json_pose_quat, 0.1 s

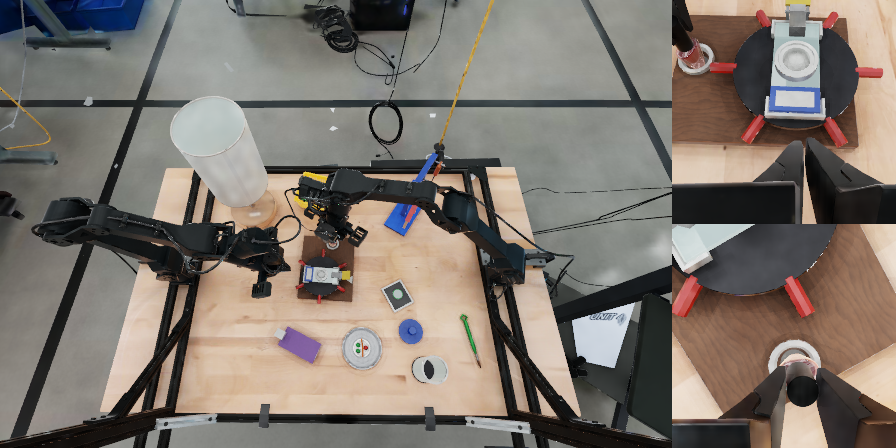R 99 26 65, -21 14 -97, 55 84 1, 14. L -7 147 101, -2 -65 -76, -100 2 1, 0. Camera -253 6 932, 41 1 -91, 1 -100 -1
{"right": {"position": [0.099, 0.026, 0.065], "rotation": [0.122, -0.283, -0.951, -0.039], "gripper": 0.014}, "left": {"position": [-0.007, 0.147, 0.101], "rotation": [0.248, 0.659, -0.669, 0.239], "gripper": 0.000}}

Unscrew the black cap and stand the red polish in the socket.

{"right": {"position": [0.099, 0.024, 0.065], "rotation": [0.122, -0.260, -0.957, -0.031], "gripper": 0.000}, "left": {"rotation": [0.249, 0.659, -0.668, 0.240]}}
